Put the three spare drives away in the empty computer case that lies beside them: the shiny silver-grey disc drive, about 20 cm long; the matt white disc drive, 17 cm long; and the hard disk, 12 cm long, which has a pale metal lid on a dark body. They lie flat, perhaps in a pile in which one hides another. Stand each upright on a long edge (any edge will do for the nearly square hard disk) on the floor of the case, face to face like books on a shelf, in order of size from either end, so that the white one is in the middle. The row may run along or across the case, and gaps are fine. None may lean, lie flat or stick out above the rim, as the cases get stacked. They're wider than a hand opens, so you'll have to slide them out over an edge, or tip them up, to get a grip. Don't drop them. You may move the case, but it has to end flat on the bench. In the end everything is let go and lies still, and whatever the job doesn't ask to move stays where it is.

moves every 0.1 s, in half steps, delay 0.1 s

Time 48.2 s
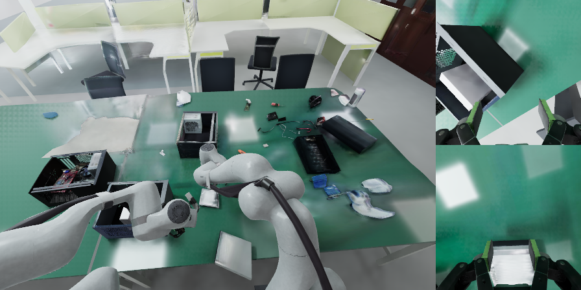C546 R483760409501600500598499479060e539634323 L442715336469590530560543433087e368613254

L565508459514532503500
L569514457515532504500
L572518455518534505500
L564516461515530504500
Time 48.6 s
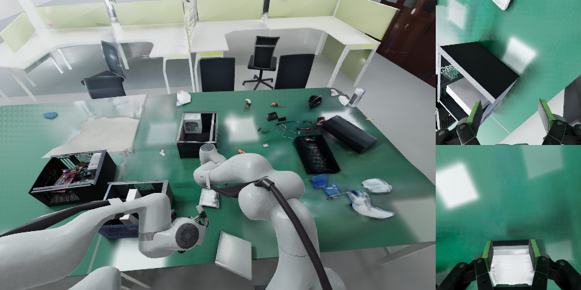C546 R483760409501600500598499479060e539634323 L451717329472587541546550427087e369612256

L569522457518532505500e533486521
L573524457518534505500
L566522461515530504500
L568526455517532504500
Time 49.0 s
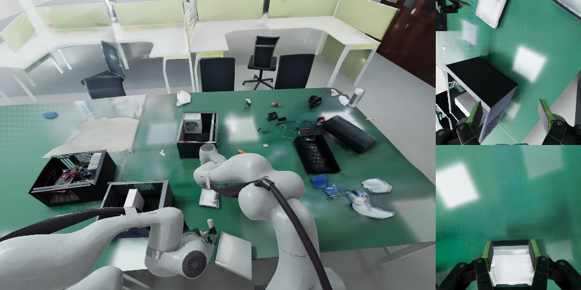C546 R483760409501600500598499479060e539634323 L461720323476582553532558425087e374610258

L570528454519534503500
L563526459517530504500
L565532454517532504500
L569534453519534503500
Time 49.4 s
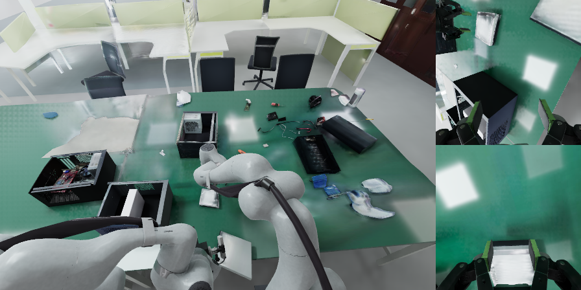C546 R483760409501600500598499479060e539634323 L470724317484576563517565426087e382607260

L564532457516530502500
L566536452515530500500
L570538450517532499500
L569534453514530498500
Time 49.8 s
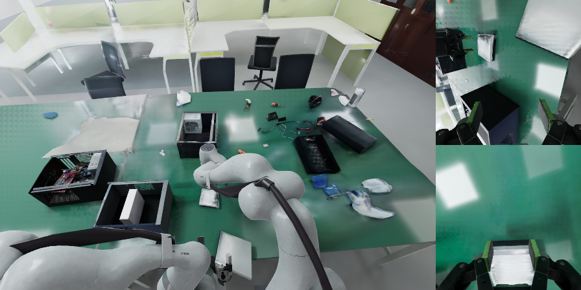C546 R483760409501600500598499479060e539634323 L479729310494570571504572430087e392605259

L572536449516530497500
L575536448516532497500
L580536448516530497500
L581546450516530497500
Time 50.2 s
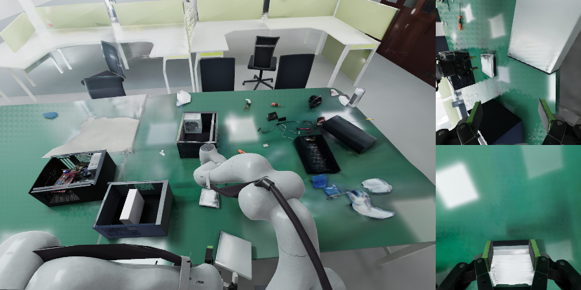C546 R483760409501600500598499479060e539634323 L488734303507563577493578437087e404604258

L580556454515530495500
L579564457514530496500
L559554470510520498500
L548564481508518499500
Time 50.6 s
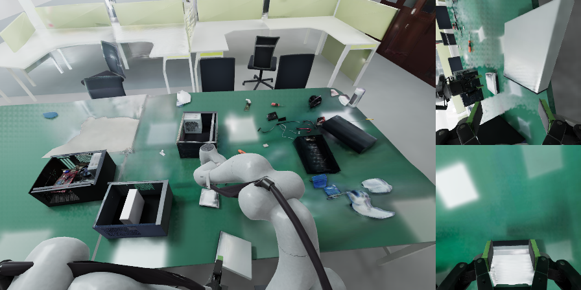C546 R483760409501600500598499479060e539634323 L498741296520556580485583446087e420605254

L543572492509516496500
L539578498508518494500
L530568500507514497500
L523564503506508498500
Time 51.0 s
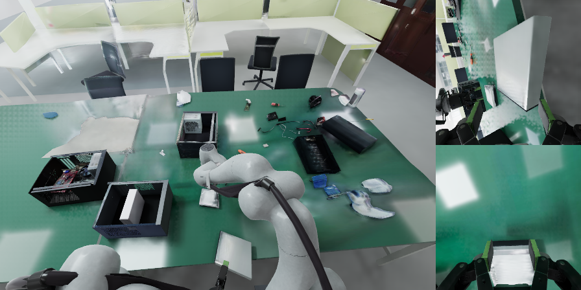C546 R483760409501600500598499479060e539634323 L503751295529552580481585451087e435609251

L520552506
L518542507
L517534508
L514526507
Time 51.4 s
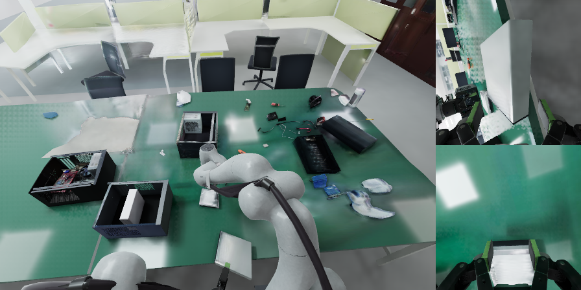C546 R483760409501600500598499479060e539634323 L505760295531552580479586453087e447614250

L512520508
L510516509
L508514509
L508512509
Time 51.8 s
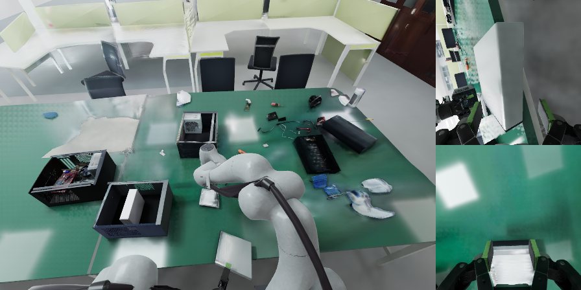C546 R483760409501600500598499479060e539634323 L506765295531551580479586453087e452617249

L507512510
L507508510
L506502508
L506496508
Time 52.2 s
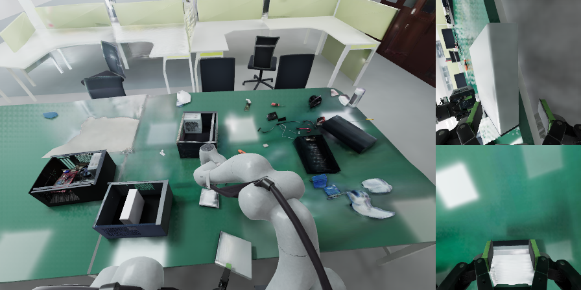C546 R483760409501600500598499479060e539634323 L506767296531551580479586453087e454619248

L505494507
L503492507
L503492507
L502492506
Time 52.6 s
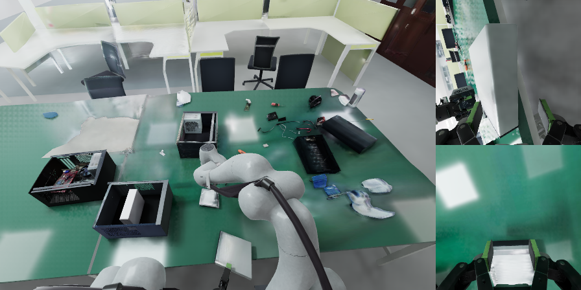C546 R483760409501600500598499479060e539634323 L507768296531551580479586453087e455620248

L502494506
L502496504
L499496503
hold
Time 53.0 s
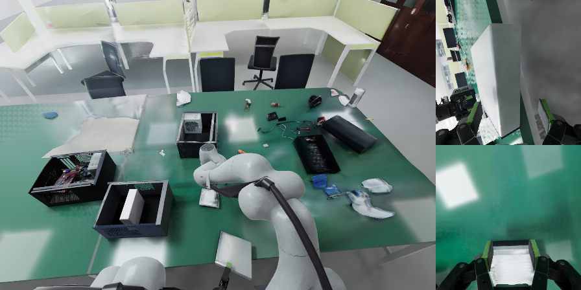C546 R483760409501600500598499479060e539634323 L507767297531550581480586454087e455620249

hold
L499496498
L499496498
L499496498
L499496498
L499496498
L499496498
L510506522
L520514546
L525514563
